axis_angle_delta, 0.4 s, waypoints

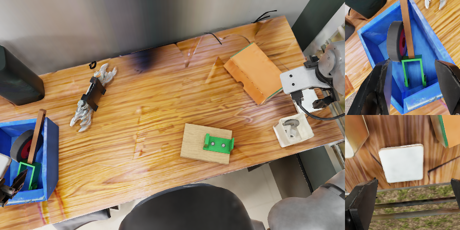R 261 -383 65, 2 -14 -99, 99 -12 4, 79. L 247 305 128, 61 -20 -77, -58 -78 -25, 46. Camera 87 15 698, 30 -8 -95, -27 -96 0

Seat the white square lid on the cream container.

right position: -1.0 -1.4 -0.3; rotation: -0.57 0.36 0.74 9.0; gripper: 8.0
left position: 0.0 0.0 0.0; gripper: 4.6
